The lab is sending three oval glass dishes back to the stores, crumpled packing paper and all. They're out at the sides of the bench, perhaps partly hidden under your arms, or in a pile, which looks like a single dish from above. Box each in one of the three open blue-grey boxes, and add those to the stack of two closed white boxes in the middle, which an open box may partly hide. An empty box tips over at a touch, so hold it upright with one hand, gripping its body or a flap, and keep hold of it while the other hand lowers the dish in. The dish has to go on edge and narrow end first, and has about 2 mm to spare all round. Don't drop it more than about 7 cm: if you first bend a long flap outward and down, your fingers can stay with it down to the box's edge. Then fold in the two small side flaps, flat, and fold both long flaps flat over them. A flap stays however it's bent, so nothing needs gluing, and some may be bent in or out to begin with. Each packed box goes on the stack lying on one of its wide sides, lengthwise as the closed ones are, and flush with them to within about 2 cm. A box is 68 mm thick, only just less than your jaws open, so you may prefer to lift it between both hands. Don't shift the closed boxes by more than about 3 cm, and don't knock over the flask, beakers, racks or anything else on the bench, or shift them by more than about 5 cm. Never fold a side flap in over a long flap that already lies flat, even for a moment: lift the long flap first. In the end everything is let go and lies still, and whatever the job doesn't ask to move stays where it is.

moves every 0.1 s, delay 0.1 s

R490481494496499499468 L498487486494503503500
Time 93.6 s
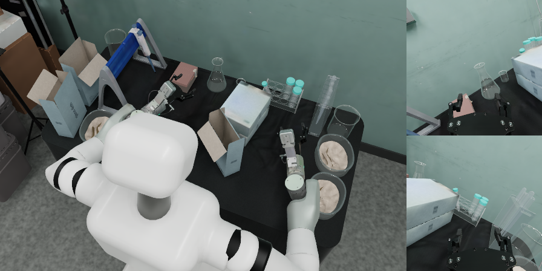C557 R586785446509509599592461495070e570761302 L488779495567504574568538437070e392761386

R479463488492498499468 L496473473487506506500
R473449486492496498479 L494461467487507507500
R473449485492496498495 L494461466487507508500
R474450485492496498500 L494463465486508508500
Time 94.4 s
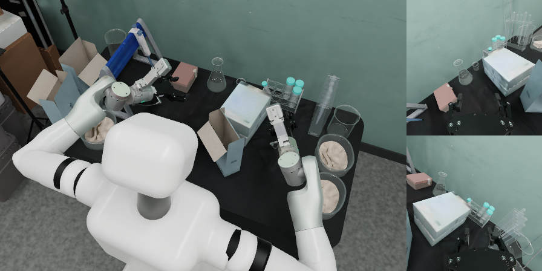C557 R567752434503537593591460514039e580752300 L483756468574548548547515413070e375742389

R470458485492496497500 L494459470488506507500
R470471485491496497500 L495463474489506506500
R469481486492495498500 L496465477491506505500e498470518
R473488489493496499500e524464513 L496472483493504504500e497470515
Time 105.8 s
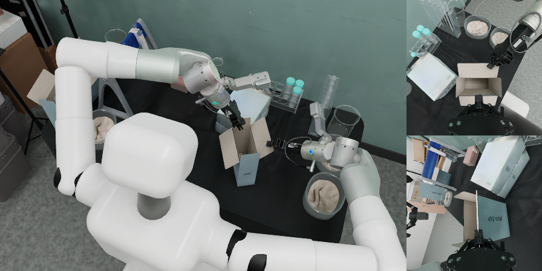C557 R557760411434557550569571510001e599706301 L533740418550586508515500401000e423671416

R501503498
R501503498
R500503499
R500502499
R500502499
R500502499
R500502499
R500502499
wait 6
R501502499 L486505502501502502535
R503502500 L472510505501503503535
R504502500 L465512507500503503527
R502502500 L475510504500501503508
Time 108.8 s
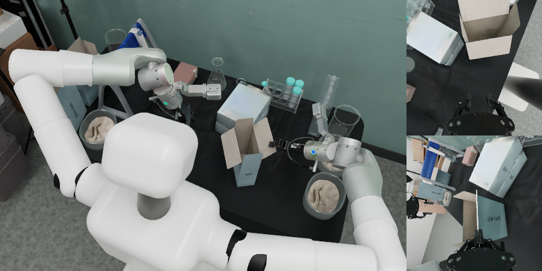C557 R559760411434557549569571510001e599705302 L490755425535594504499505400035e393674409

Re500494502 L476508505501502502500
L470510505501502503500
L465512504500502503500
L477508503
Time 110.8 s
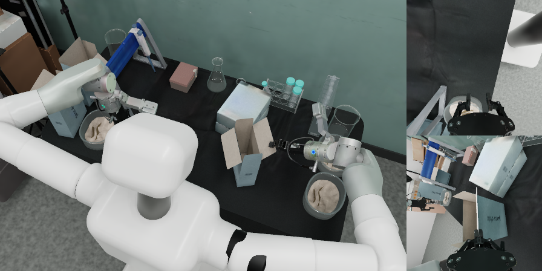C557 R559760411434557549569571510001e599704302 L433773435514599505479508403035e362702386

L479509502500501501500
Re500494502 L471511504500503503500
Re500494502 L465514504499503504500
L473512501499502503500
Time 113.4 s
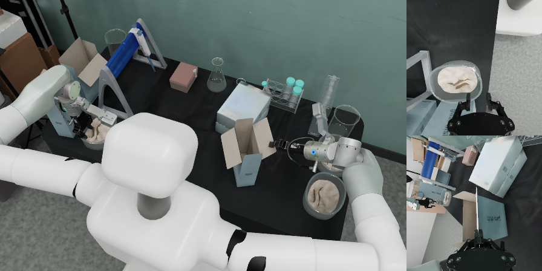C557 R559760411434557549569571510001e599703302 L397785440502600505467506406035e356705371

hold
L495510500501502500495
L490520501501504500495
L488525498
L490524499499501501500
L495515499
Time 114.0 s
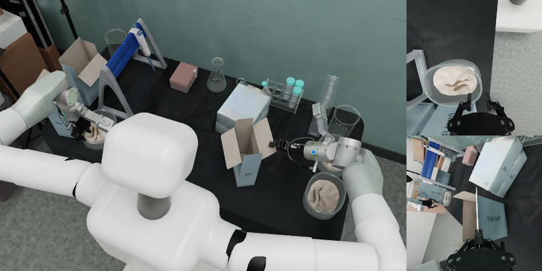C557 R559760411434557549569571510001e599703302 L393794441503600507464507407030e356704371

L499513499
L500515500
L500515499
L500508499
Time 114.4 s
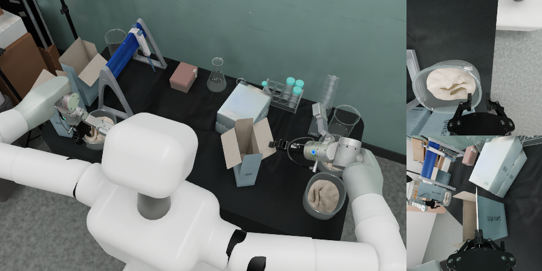C557 R559760411434557549569571510001e599703302 L393799441502600506463507407030e356704372

L500507499
L500508500
L501508499e502495507
L501507500e502495507
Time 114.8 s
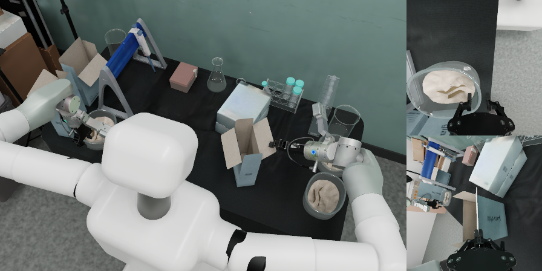C557 R559760411434557549569571510001e599703302 L393802441502600506463507407030e357704374

L500508500
L500508499
L500505500
L500502500499500500470
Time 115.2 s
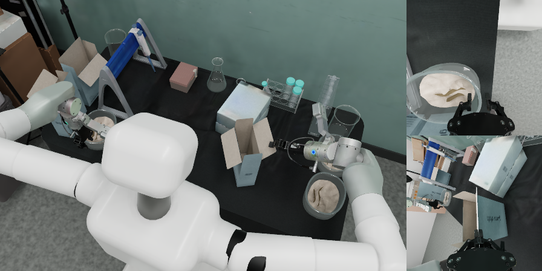C557 R559760411434557549569571510001e599703302 L393805441502600506463506407024e357703376

L501500500500500500470
L501500500500500500482
L501500500500500500491
L501500500500500500491
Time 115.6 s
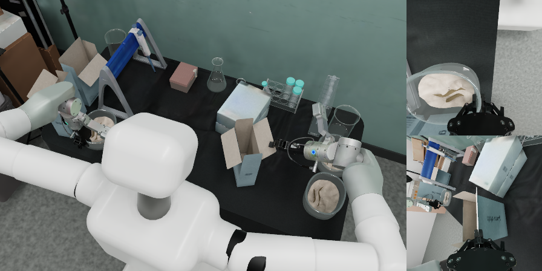C557 R559760411434557549569571510001e599703302 L393805441502600506463506407010e357703376

L501500500500500500491
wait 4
L501486500497498496491
L501472500495495492491
L501464504495492491491
L503462506496492490491
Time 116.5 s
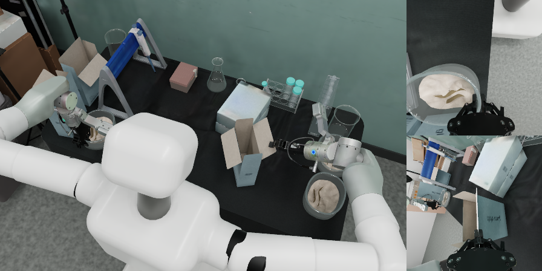C557 R559760411434557549569571510001e599703302 L394795438512599496471500404010e356703373

L513460503496492489491
L519459501495491488491
L528457499494491487491
L532455497493490487491
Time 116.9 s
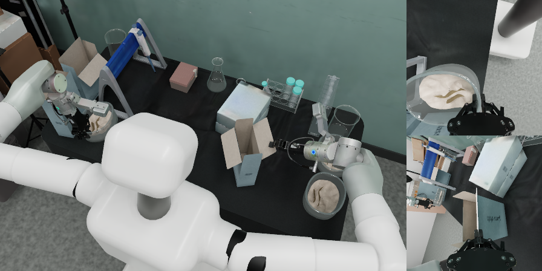C557 R559760411434557549569571510001e599703302 L403781437529595490481495402010e356701372

L534456494492490487491
L531460491491491488491
L530461490491491489491
L532460491491491488492
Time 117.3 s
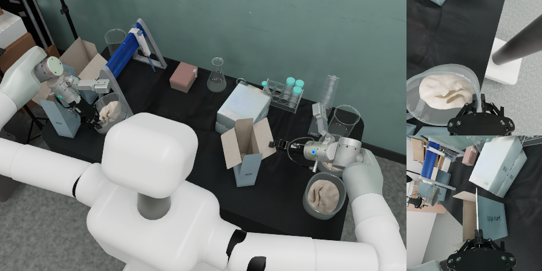C557 R559760411434557549569571510001e599703302 L418763434549586484494485401010e357694372

L533459491492491488491
L533458491492490488491
L534456492492490487491
L535455493493491486491
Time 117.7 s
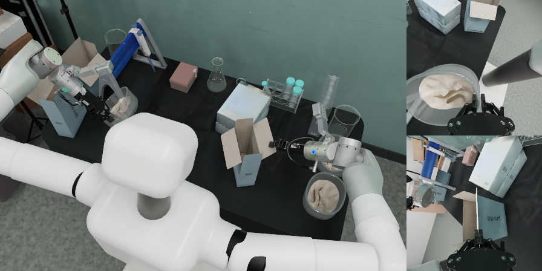C557 R559760411434557549569571510001e599703302 L432747429566572481505470405010e357690370

L535455493493491487491
L535456492493491487491
L537458492493491487491
L538461492493491487491
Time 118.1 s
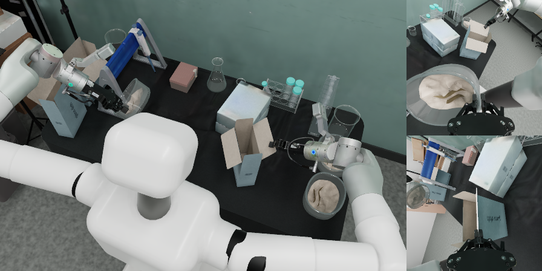C557 R559760411434557549569571510001e599703302 L448730426582556484512457411010e357691369

L540466492492492488491
L541470493491493489492
L539477494492494491491
L536481494493495492492
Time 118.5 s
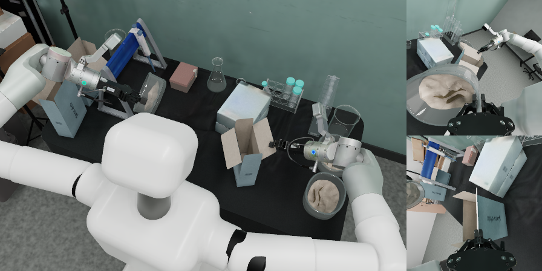C557 R559760411434557549569571510001e599703302 L464719424591540488515443419010e357693370

L532484495494496493492
L533486496494497494491
L535487498494496494492
L536487497494496493492
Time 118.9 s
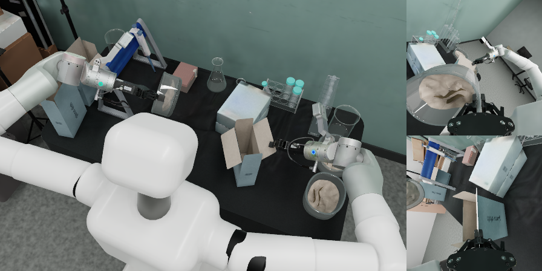C557 R559760411434557549569571510001e599703302 L478714423594532491516433427010e358697376

L536491497494497494492
L536493497493497494492
L537493497493497494492
L524495497496499496492
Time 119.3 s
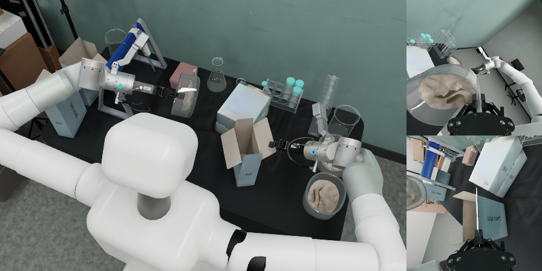C557 R559760411434557549569571510001e599703302 L493713422597524494515425436010e362703387

L524495497495499496492
L531495501493496495492
L537495498493497495492
L525495497496499496492
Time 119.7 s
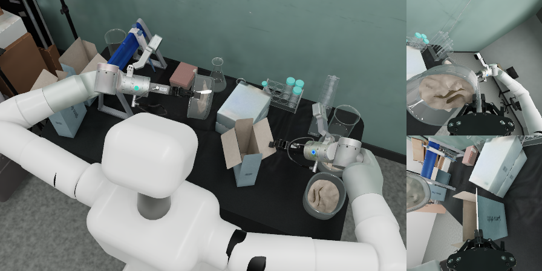C557 R559760411434557549569571510001e599703302 L504713423598520497515419443010e367709394

L525494497495498495492
L532494500492496495491
L536495495491497494492
L535493493488496491492
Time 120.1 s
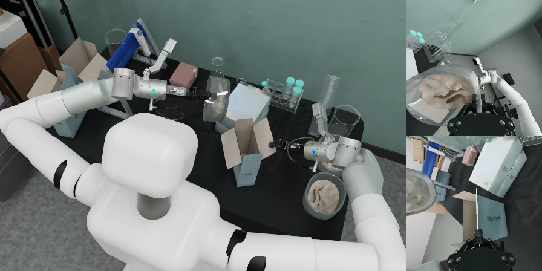C557 R559760411434557549569571510001e599703302 L517712422599513501512412454010e377722403

L533496493488495492492e532537513
L524496491492497494492
L519497490492497494492
L517498491491496494492
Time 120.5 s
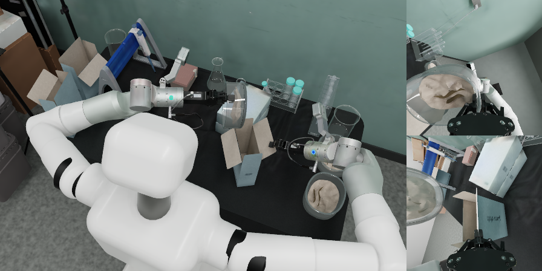C557 R559760411434557549569571510001e599703302 L527712420600506506508406467010e387736406

L515501488491497495492e521531496
L509499492495498496492e517529494
L507496494495498495491
L506496496495497496491
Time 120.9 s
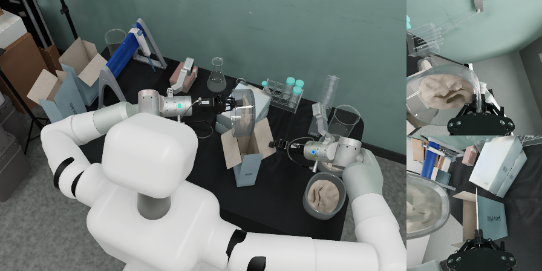C557 R559760411434557549569571510001e599703302 L531714417599502510505403476010e394744405

L506497494495498496492
L506498494496498497492e516524490
L506498494496498497491e518527487
L505495494496498495491
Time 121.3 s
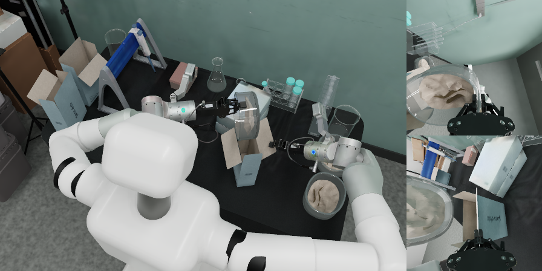C557 R559760411434557549569571510001e599703302 L534715415599501512503402482010e397749403

L505495496497498496491
L503496497498499497491
L501496498e506508495
L499496500e504506496
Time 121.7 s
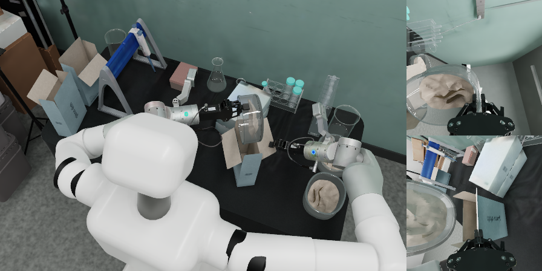C557 R559760411434557549569571510001e599703302 L535715414599499514501401485010e400754401

L499495501
L499495501
L499495501
L499495501
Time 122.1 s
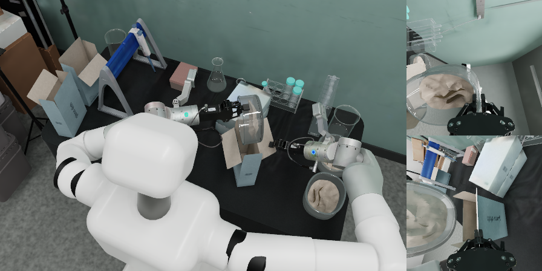C557 R559760411434557549569571510001e599703302 L535715414599498514500401485010e401755400

L500497500
hold
hold
hold
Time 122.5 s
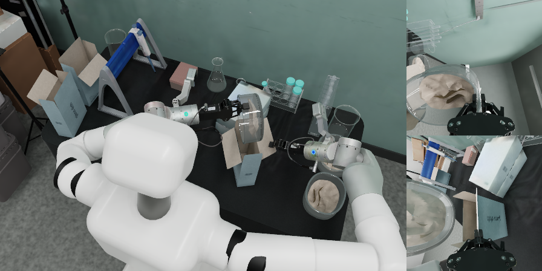C557 R559760411434557549569571510001e599703302 L535714414599497514500401485010e400756399

hold
L501513499501499499492
L502527498502498498492
L503538497501499499491
L502538498500499500491
L500531499
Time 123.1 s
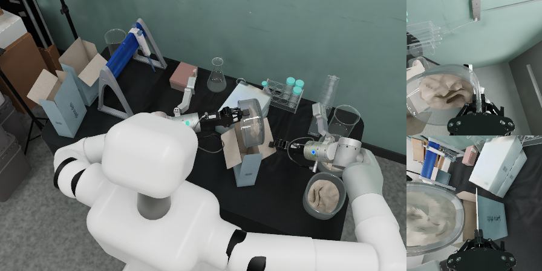C557 R559760411434557549569571510001e599703302 L536723413598492516495402481010e398758395

L499526499
L501522500499500504491
L502521501499500507491
L505520501499500508491
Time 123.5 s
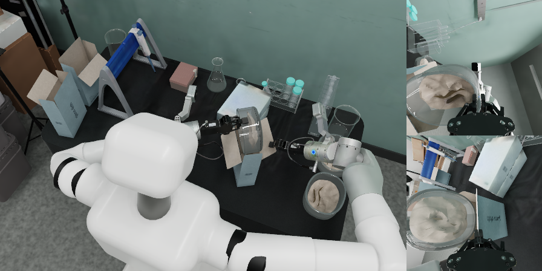C557 R559760411434557549569571510001e599703302 L536731413599496517499402482010e397759393

L508521501499500508491
L508530501498500507491
L506527501499500504492
L503533500
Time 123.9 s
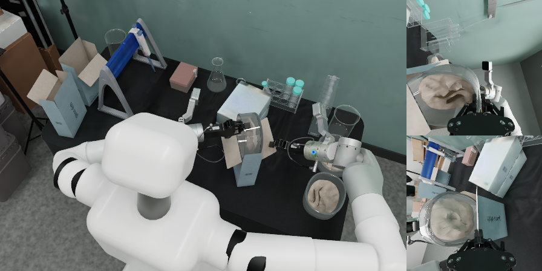C557 R559760411435557550570571510001e599703302 L539741414598504517508402482010e398759393

L501534499
L500526499
L499522500
L499520500
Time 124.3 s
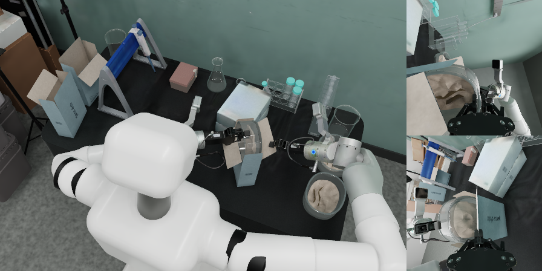C557 R559760411435557550570571510001e599703302 L539749414598504517507402483010e397760391

L499523500
L499518500
L499515499
L500513499
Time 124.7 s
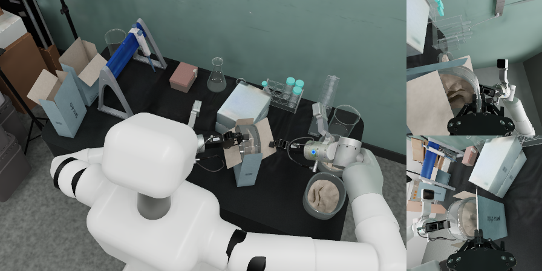C557 R559760411435557550570571510001e599703302 L539755414598505517508402483010e396761389

L500512499
L500511499
L500511499
L500511499
